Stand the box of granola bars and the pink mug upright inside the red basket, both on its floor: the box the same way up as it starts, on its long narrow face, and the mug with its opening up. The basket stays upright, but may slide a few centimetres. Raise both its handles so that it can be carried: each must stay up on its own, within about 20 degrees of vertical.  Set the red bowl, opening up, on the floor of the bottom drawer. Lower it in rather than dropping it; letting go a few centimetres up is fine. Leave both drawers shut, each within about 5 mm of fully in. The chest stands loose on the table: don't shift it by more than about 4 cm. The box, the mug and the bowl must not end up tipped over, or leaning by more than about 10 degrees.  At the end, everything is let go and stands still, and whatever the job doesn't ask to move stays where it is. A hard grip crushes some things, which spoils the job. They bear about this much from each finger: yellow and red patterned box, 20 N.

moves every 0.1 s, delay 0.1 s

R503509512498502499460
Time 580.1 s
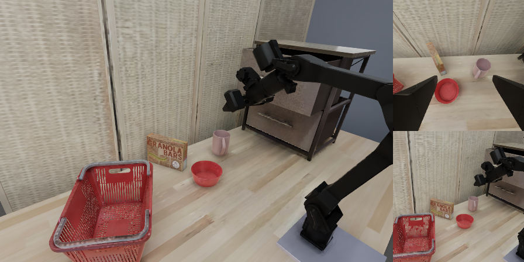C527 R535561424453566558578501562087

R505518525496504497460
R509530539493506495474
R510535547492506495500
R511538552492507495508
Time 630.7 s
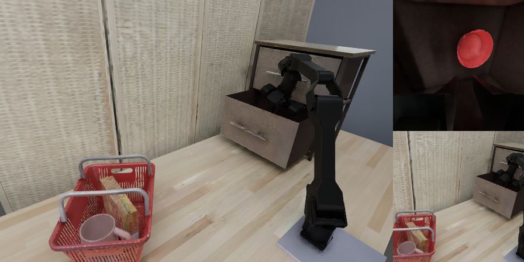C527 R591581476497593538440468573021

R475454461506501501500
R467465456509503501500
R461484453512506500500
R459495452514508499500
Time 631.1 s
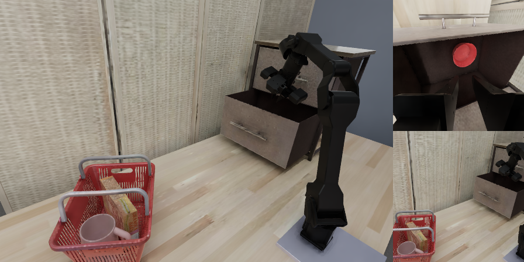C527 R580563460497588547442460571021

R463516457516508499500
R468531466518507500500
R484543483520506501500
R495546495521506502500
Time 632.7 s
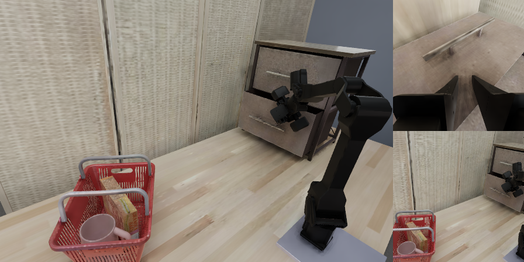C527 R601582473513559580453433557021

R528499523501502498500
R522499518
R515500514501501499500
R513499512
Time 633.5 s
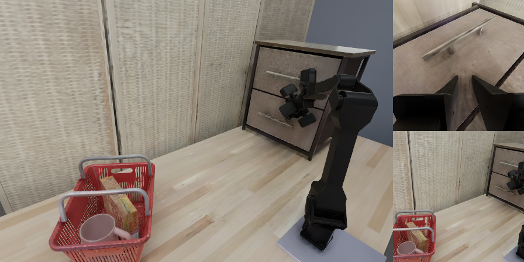C527 R613582484516557580453433557021

R495496490501501499540
R489493479501501499540
R485491472500501500535
R482490471500500500513
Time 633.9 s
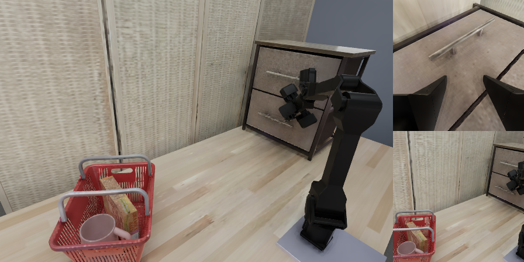C527 R611580479518557580453433558062

R486493477
R491495483
R496498492
R499499497
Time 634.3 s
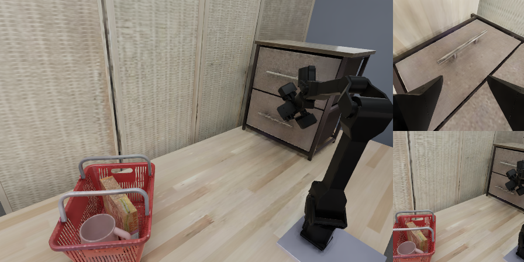C527 R606577471517557581453433557070

hold
hold
hold
hold
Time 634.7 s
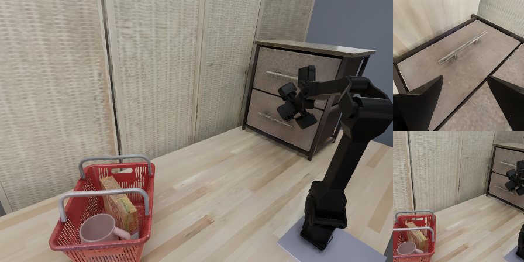C527 R605577470517557581453433557070

hold
hold
hold
hold
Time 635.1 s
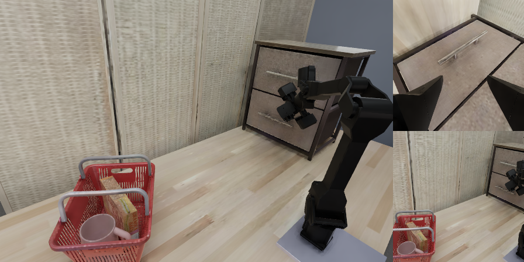C527 R605577470517557581453433557070

hold
hold
hold
hold
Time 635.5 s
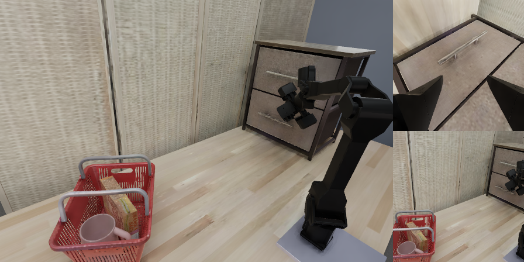C527 R605577470517557581453433557070

done
